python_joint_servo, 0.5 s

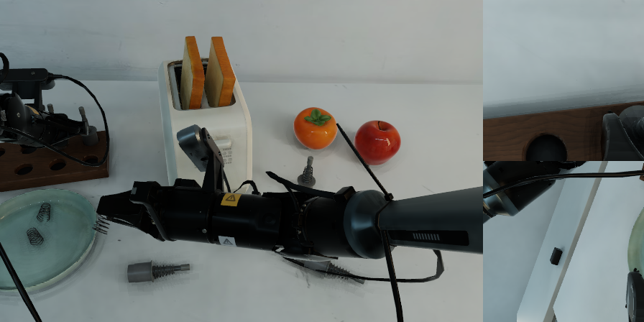R joints 42 121 -71 -47 -46 94, 329 167 144, 24 96 -17, 37 -25 -89, 14. L joints 5 126 -90 -1 11 -1, 583 343 48, 71 7 -70, 8 -100 -1, 25. Camera 19 29 507, 73 -2 -68, -1 -100 2
right.servo_j([0.735, 2.105, -1.247, -0.828, -0.799, 1.643])
right.gripper.move(0.014)
left.servo_j([0.096, 2.208, -1.571, -0.017, 0.194, -0.019])
left.gripper.move(0.025)

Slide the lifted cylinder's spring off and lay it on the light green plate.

right.gripper.move(0.010)
left.servo_j([0.095, 2.217, -1.570, -0.035, 0.180, -0.010])
left.gripper.move(0.000)
